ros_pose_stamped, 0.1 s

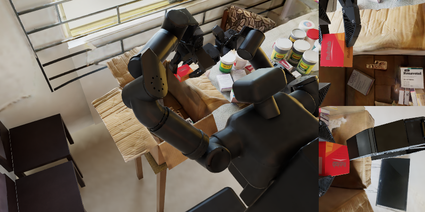R 412 33 286, -6 95 -31, 100 6 0, 51. L 402 60 334, 21 -10 -97, -3 99 -11, 92. Camera -267 562 1209, 51 -29 -81, -49 -87 1
right_pose: {position: {x: 0.4121, y: 0.0332, z: 0.2862}, orientation: {x: -0.552, y: -0.591, z: -0.404, w: 0.428}}
right_gripper: {position: 0.0509}
left_pose: {position: {x: 0.4022, y: 0.0596, z: 0.3339}, orientation: {x: -0.020, y: 0.993, z: -0.051, w: 0.105}}
left_gripper: {position: 0.0917}

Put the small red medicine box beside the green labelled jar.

right_pose: {position: {x: 0.4151, y: -0.0117, z: 0.2865}, orientation: {x: -0.557, y: -0.584, z: -0.406, w: 0.428}}
right_gripper: {position: 0.0361}
left_pose: {position: {x: 0.4009, y: 0.0731, z: 0.3428}, orientation: {x: -0.020, y: 0.993, z: -0.050, w: 0.107}}
left_gripper: {position: 0.0924}
